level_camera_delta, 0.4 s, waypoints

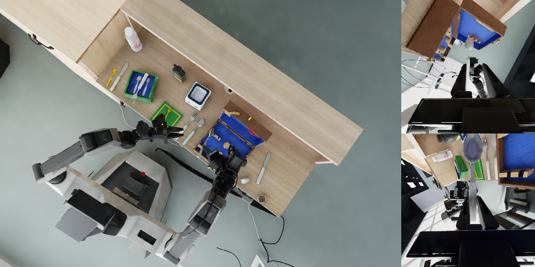R 23 1305 86, -56 50 66, 15 84 -52, 15. L -84 1326 162, 99 11 6, 6 -86 50, 33. Camera 1499, 0 99 12, 100 0 0

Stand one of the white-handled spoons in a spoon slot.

R442505549501489528485 L501499498500500500499
